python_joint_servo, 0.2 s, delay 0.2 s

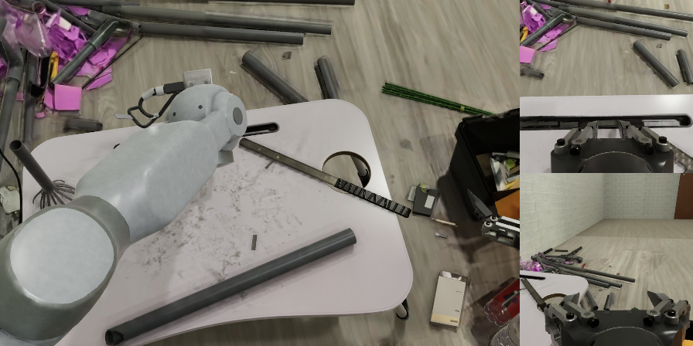R joints -67 81 59 107 0 -25 -43, 540 -347 129, 93 24 -26, 25 -97 1, 97. L joints 154 85 -82 -41 -149 25 -31, 756 61 14, 49 0 -87, 1 -100 0, 28. Camera 138 68 981, 48 -8 -87, -16 -99 0
right.servo_j([-1.171, 1.405, 1.027, 1.864, 0.006, -0.438, -0.754])
right.gripper.move(0.097)
left.servo_j([2.694, 1.491, -1.428, -0.716, -2.601, 0.429, -0.548])
left.gripper.move(0.028)

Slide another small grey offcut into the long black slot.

right.servo_j([-1.131, 1.432, 1.012, 1.894, 0.031, -0.591, -0.731])
right.gripper.move(0.091)
left.servo_j([2.697, 1.494, -1.430, -0.712, -2.601, 0.429, -0.547])
left.gripper.move(0.043)
